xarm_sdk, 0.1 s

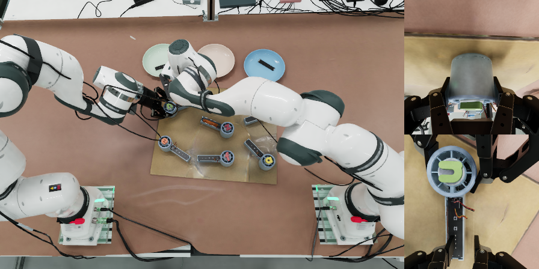R 464 112 49, -1 0 -100, 93 36 -1, 31. L 416 194 36, -3 -64 -76, 100 -5 0, 60. Camera -68 26 1037, 34 2 -94, -1 -100 -3
right.set_servo_cartesian([463.9, 111.6, 49.2, -179.7, -0.3, 111.0])
right.set_gripper_position(295)
left.set_servo_cartesian([416.5, 193.6, 36.2, -179.9, 40.1, 87.1])
left.set_gripper_position(573)

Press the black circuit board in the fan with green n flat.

right.set_servo_cartesian([468.2, 108.0, 69.9, -179.9, 0.0, 110.9])
left.set_servo_cartesian([414.5, 196.2, 30.7, -179.8, 39.9, 86.9])
left.set_gripper_position(186)
